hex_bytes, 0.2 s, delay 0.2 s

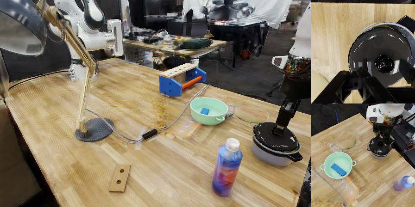R 370 328 416, 0 100 0, -69 1 -72, 54. Camera 428, -1 49 87, 100 2 0

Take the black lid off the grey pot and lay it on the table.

8077FD801800800800601
